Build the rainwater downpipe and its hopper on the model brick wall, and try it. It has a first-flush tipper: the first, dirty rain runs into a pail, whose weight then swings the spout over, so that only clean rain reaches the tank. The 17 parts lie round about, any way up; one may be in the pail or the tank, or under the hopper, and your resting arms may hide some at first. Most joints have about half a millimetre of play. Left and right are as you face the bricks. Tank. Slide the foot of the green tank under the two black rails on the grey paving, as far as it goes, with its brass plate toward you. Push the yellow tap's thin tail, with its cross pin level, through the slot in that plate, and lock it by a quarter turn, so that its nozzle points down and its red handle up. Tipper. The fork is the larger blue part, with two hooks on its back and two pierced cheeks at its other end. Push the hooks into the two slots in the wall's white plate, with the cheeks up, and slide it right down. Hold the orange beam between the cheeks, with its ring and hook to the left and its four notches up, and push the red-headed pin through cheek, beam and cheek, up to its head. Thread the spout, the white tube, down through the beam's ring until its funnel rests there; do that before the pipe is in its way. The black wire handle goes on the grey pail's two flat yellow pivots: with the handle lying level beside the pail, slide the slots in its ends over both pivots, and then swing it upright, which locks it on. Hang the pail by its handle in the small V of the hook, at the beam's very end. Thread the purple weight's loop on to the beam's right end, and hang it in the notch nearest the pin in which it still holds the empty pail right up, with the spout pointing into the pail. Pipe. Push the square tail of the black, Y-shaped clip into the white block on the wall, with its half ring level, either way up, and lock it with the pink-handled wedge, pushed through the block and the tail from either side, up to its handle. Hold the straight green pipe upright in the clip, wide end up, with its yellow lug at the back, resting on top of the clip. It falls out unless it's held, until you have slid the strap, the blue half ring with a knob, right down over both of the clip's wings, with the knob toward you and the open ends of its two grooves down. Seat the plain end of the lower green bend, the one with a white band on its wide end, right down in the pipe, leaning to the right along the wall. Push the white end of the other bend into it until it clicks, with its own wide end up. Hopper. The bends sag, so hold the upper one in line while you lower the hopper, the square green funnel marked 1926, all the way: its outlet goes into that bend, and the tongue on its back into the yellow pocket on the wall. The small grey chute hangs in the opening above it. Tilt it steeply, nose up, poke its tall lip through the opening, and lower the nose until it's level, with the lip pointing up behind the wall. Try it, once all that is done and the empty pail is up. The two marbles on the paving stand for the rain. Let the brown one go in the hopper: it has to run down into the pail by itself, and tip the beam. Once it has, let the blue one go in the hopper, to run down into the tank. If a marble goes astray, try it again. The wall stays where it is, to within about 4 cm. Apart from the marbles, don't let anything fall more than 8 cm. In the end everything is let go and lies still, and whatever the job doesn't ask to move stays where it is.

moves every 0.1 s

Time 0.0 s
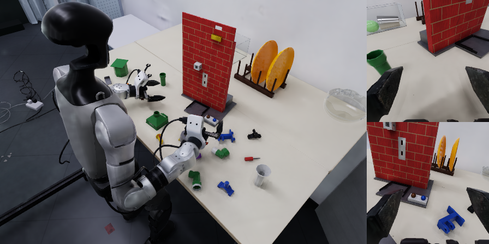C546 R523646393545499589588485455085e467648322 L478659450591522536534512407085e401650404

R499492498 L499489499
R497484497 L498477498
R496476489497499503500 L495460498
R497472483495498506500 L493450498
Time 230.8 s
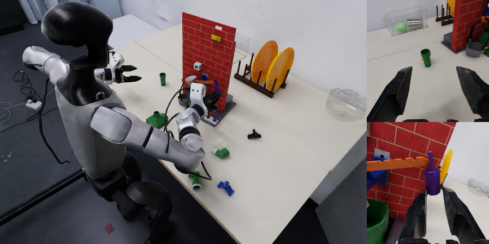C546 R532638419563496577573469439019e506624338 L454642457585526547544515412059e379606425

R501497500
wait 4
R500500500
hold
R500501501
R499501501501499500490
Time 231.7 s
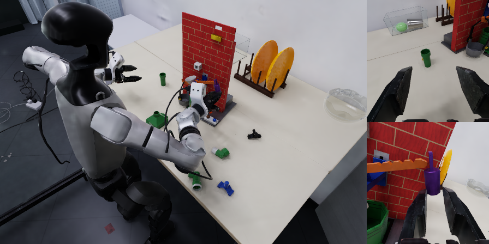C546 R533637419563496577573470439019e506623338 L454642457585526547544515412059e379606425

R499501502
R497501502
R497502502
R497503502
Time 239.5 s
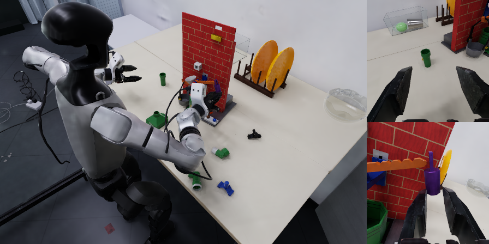C546 R533637418564496577573469438019e506623338 L454642457585526547544515412059e379606425

R498500503
R497500503
R497500503
R497500503
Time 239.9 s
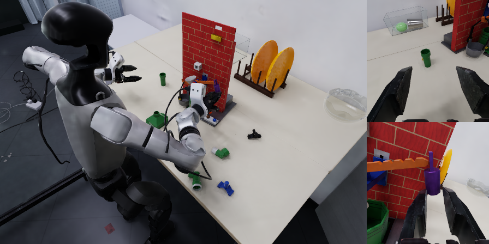C546 R532638419564496577573470438019e506624339 L454642457585526547544515412059e379606425

R495501505
R495501506
R494501506
R500500500500500500490
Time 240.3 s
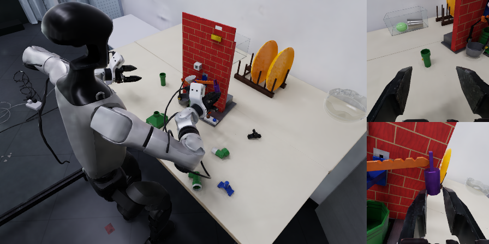C546 R532638419565496576571470437019e506624340 L454642457585526547544515412059e379606425

hold
hold
hold
hold
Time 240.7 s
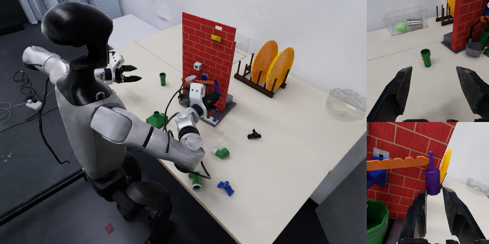C546 R532638419565496576572470437019e506624339 L454642457585526547544515412059e379606425

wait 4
R500498500
R501496499501499500490
R501497499
R501498499
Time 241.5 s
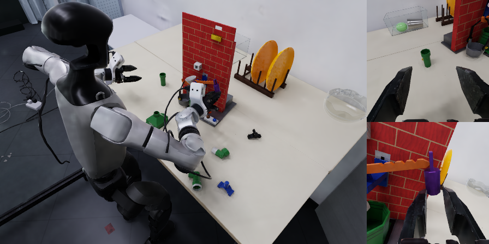C546 R532637419564496577573470438019e506624339 L454642457585526547544515412059e379606425

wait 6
R501499500
R500499500500499500490
R500500501
hold
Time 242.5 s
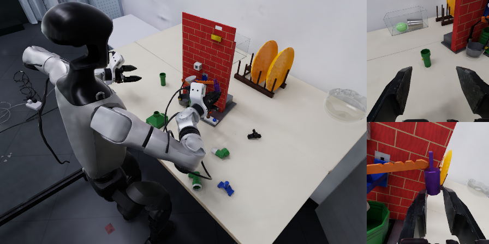C546 R532637419564495577573470438019e506624339 L454642457585526547544515412059e379606425

R498501502
R497501503
R496502504
R495503505
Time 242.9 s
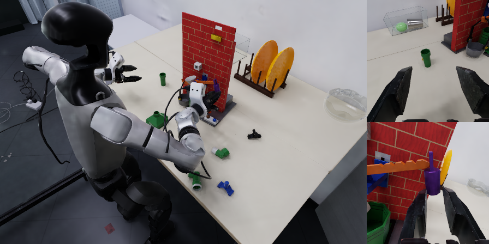C546 R532637419564495577572471437019e506624339 L454642457585526547544515412059e379606425

R495503505
R500500500500500500490
R500500500
hold
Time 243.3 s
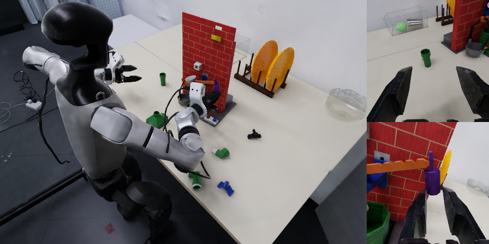C546 R532638419565495576572471437019e506625340 L454642457585526547544515412059e379606425

hold
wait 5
R500500500
R501500499
R501499499
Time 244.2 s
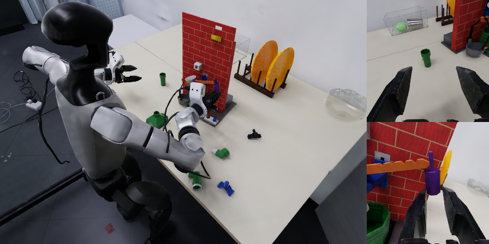C546 R532638419564495577572471437019e506624339 L454642457585526547544515412059e379606425

R501498498499499500490
R501499498
R501499499
hold
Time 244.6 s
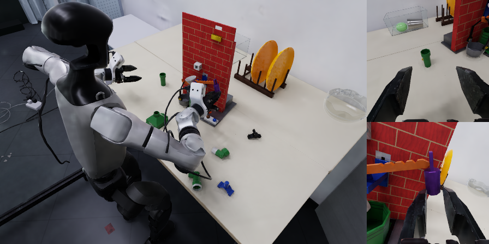C546 R532637419563496577573470438019e506624339 L454642457585526547544515412059e379606425

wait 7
R500499501
R499500501
R498501502
R497502503
R495502504
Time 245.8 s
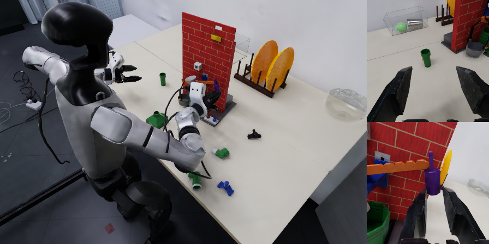C546 R532637419564496577573471438019e506624339 L454642457585526547544515412059e379606425

R495503504
R494503505
R494503505
R500500500500500500490
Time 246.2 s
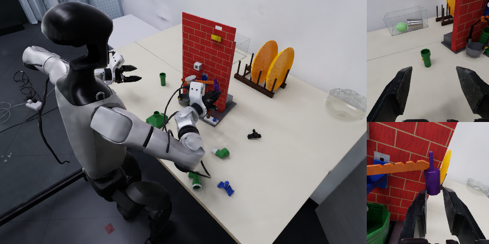C546 R532637420565495576571471436019e506624340 L454642457585526547544515412059e379606425

hold
hold
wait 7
R500500499
R500500498500499499490
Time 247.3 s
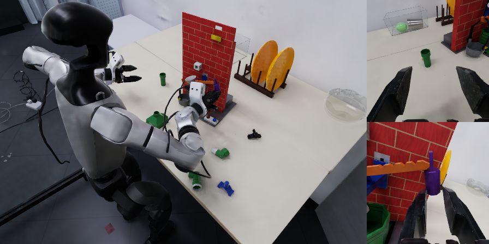C546 R532637420565495576572471437019e506624340 L454642457585526547544515412059e379606425

R500499496
R501500497
hold
hold
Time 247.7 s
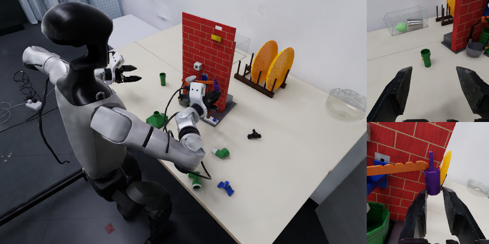C546 R532637419564495577572471438019e506624339 L454642457585526547544515412059e379606425

hold
hold
hold
hold
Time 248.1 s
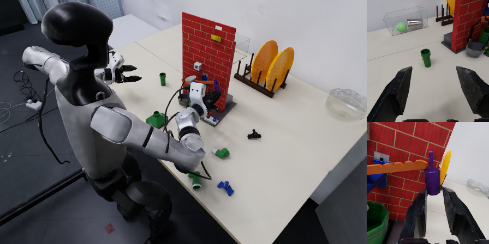C546 R532637419564495577572470437019e506624339 L454642457585526547544515412059e379606425

hold
hold
R500500500500499499490
R501500500499498499490
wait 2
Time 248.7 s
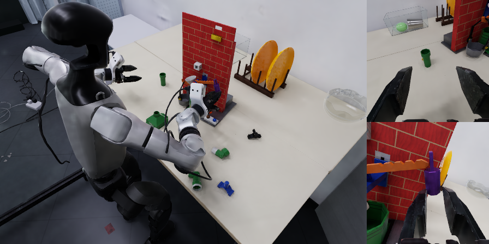C546 R532637419563495577573470439019e506624338 L454642457585526547544515412059e379606425

hold
hold
hold
hold
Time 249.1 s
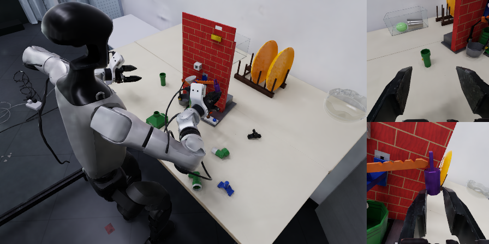C546 R532637419563495578573469439019e506624338 L454642457585526547544515412059e379606425

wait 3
R500500500
R500501500501500500490
R500501501
R499501502
R497502503
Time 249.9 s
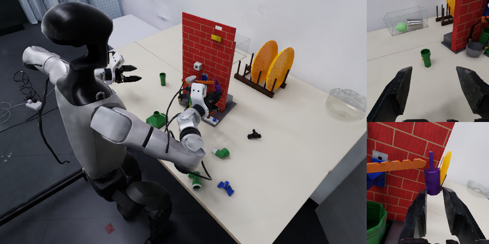C546 R533637419563494577573470438019e506624339 L454642457585526547544515412059e379606425

R496502503
R496502503
R495502503
R494503504
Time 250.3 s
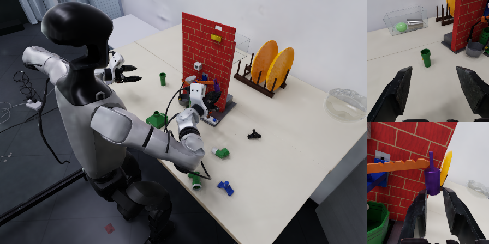C546 R532638419563494577573470438019e506624339 L454642457585526547544515412059e379606425

R493503505
R500500500500500500490
R500500500
hold
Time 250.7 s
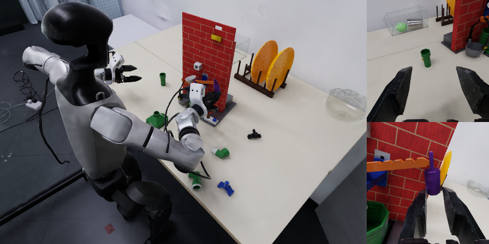C546 R532638419564494577572469438019e506625339 L454642457585526547544515412059e379606425

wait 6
R500500500
hold
R500499498500501501490
R499498496
R499498497
R501499497
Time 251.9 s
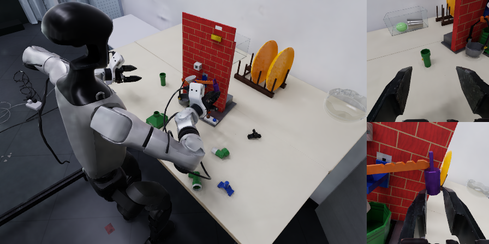C546 R532637419564494577572471437019e506624339 L454642457585526547544515412059e379606425

R502500498
R502499498
R502499498
R502499498
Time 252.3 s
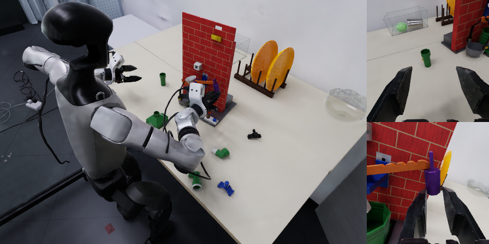C546 R532637419564494577572471437019e506624339 L454642457585526547544515412059e379606425

hold
hold
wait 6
R502500500499499500490
R503500501499497500490
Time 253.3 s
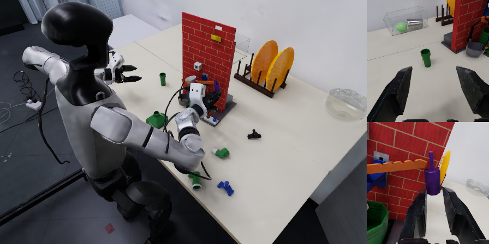C546 R532637418564495577572470438019e506624339 L454642457585526547544515412059e379606425

R502500501
R501499501
hold
hold
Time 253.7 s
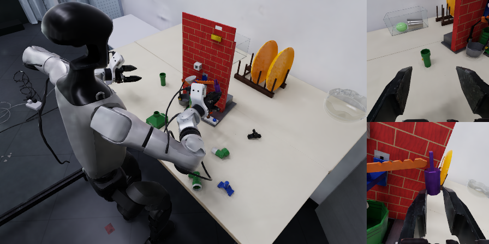C546 R533637419563495578573470439019e506624338 L454642457585526547544515412059e379606425

hold
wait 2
R500500500500501499490
R499500501
hold
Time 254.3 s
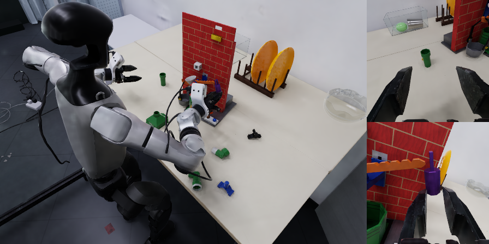C546 R533637418563495577573470438019e506624338 L454642457585526547544515412059e379606425

R497501502
R496502502
R496503503
R495503504
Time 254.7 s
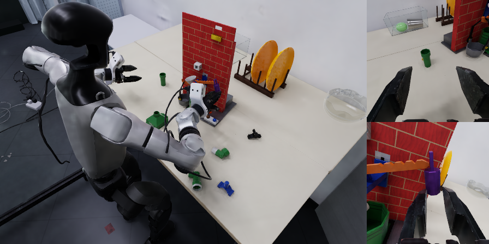C546 R532637419563494577573470438019e506624339 L454642457585526547544515412059e379606425

R495503505
R494504505
R493504505
R500500500500500500490
